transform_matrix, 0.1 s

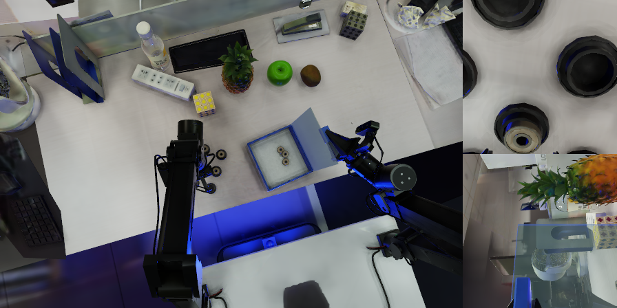R 348 -151 174, 82 57 5, -2 12 -99, 8. L 377 196 32, -1 0 -100, 99 14 -1, 31. Camera 274 132 882, 13 -4 -99, -26 -96 1
right matrix: 0.568 -0.024 0.823 0.348 -0.816 0.118 0.566 -0.151 -0.110 -0.993 0.047 0.174; gripper: 0.008
left matrix: -0.136 0.991 -0.014 0.377 0.991 0.136 -0.004 0.196 -0.002 -0.014 -1.000 0.032; gripper: 0.031

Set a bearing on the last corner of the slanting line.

right matrix: 0.573 -0.035 0.819 0.347 -0.811 0.118 0.573 -0.149 -0.116 -0.992 0.039 0.173; gripper: 0.000
left matrix: -0.195 0.981 0.015 0.369 0.980 0.195 -0.031 0.161 -0.033 0.008 -0.999 0.065
